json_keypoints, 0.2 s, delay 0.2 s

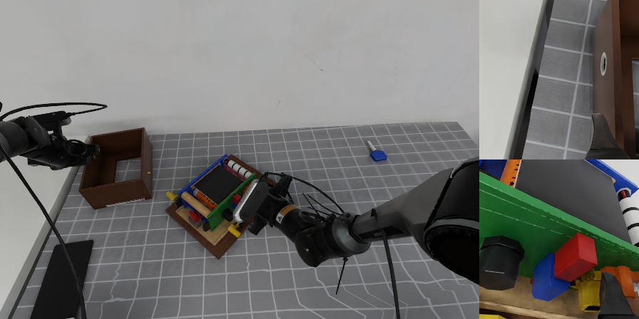R 369 22 74, 77 47 -44, 64 -57 51, 22. L 452 452 106, 49 10 -87, 20 -98 1, 25. Camera 11 38 597, 66 2 -75, 0 -100 -3
{"right": {"points": [276.9, -34.2, 126.6, 355.8, 33.8, 63.6, 382.6, 9.8, 85.2]}, "left": {"points": [392.6, 440.0, 209.5, 456.2, 429.9, 105.8, 447.0, 473.6, 105.5]}}

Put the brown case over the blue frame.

{"right": {"points": [259.8, -44.2, 135.4, 338.8, 23.8, 72.3, 365.8, -0.5, 94.1]}, "left": {"points": [392.6, 440.0, 209.5, 456.1, 430.1, 105.8, 447.1, 473.3, 105.5]}}
